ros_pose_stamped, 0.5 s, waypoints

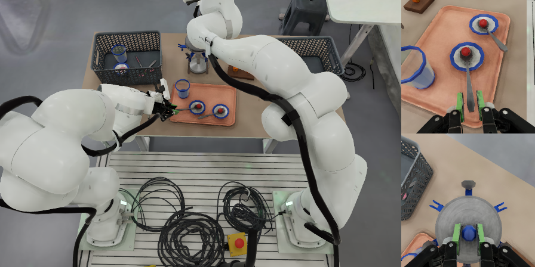R 670 36 202, 37 22 -90, 50 -86 0, 20. L 384 135 52, 25 -69 -68, -94 -33 -1, 20. Camera -226 25 1047, 45 0 -89, 1 -100 1
right_pose: {position: {x: 0.6699, y: 0.0363, z: 0.2020}, orientation: {x: -0.941, y: -0.253, z: -0.215, w: 0.058}}
right_gripper: {position: 0.0203}
left_pose: {position: {x: 0.3838, y: 0.1355, z: 0.0518}, orientation: {x: 0.747, y: -0.534, z: 0.327, w: 0.226}}
left_gripper: {position: 0.0196}

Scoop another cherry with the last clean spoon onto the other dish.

right_pose: {position: {x: 0.6697, y: 0.0367, z: 0.1967}, orientation: {x: -0.941, y: -0.253, z: -0.216, w: 0.058}}
right_gripper: {position: 0.0401}
left_pose: {position: {x: 0.3850, y: 0.1354, z: 0.0521}, orientation: {x: 0.746, y: -0.534, z: 0.327, w: 0.225}}
left_gripper: {position: 0.0254}
